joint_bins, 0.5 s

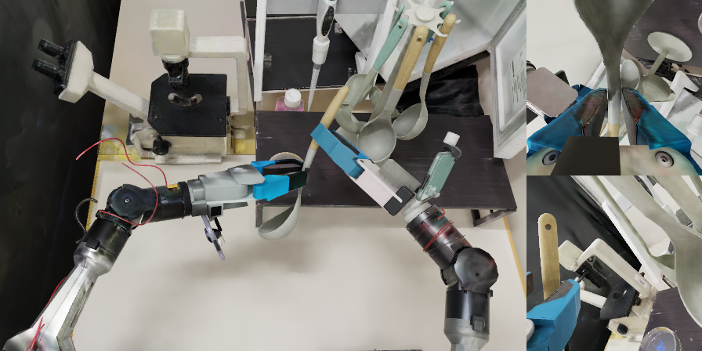R joints -15 58 -55 85 47 97, 374 -141 414, 85 53 -7, 33 -63 -70, 41. L joints -19 85 -72 -72 53 8, 331 -102 358, 25 -94 -25, 76 35 -55, 16. Camera -2 3 1046, 43 -5 -90, -4 -100 3

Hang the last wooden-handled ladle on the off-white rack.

136 135 125 129 119 127 0 128 128 128 128 128 128 0
